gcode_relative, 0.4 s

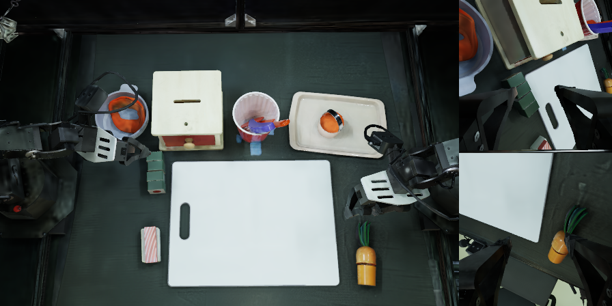R -70 -231 115, -19 40 -90, 12 -90 -43, 60. L 64 219 113, 20 -69 -70, -37 -71 60, 48. Camera -238 29 991, 32 0 -95, -1 -100 0

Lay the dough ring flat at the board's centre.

T1 G91 G1 X-58.8 Y-20.5 Z-23.2 A-16.8 B-9.7 C-7.7 S59.8
T2 G91 G1 X27.8 Y30.0 Z-1.2 A8.1 B13.0 C23.3 S43.4
